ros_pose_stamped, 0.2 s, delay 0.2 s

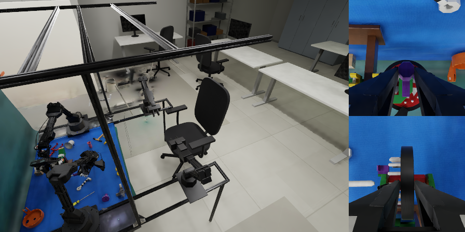R 131 119 155, 6 50 -86, 99 -11 1, 14. L -17 138 108, 71 -7 -70, 9 100 -1, 15. Camera -346 1033 1182, -32 -70 -63, -91 42 0
right_pose: {position: {x: 0.1313, y: 0.1188, z: 0.1555}, orientation: {x: -0.716, y: -0.646, z: -0.199, w: 0.172}}
right_gripper: {position: 0.0139}
left_pose: {position: {x: -0.0171, y: 0.1377, z: 0.1083}, orientation: {x: 0.042, y: 0.921, z: -0.022, w: 0.386}}
left_gripper: {position: 0.0150}

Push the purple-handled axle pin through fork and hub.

right_pose: {position: {x: 0.1314, y: 0.1184, z: 0.1526}, orientation: {x: -0.717, y: -0.647, z: -0.198, w: 0.171}}
right_gripper: {position: 0.0000}
left_pose: {position: {x: -0.0068, y: 0.1364, z: 0.1078}, orientation: {x: 0.045, y: 0.921, z: -0.023, w: 0.386}}
left_gripper: {position: 0.0003}
